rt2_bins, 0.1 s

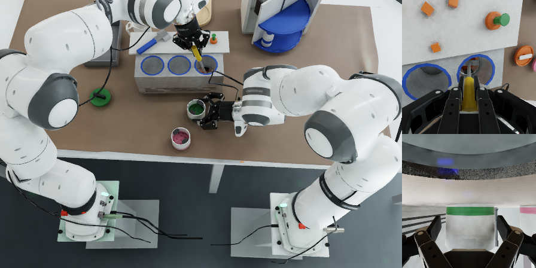R 338 14 24, 17 90 -41, -98 19 0, 87. L 494 16 179, -9 -27 -96, -1 -96 27, 18. Camera -187 -27 1094, 37 1 -93, 6 -100 1

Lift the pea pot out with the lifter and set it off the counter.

0 127 125 130 128 128 128 1 128 125 127 133 127 128 254
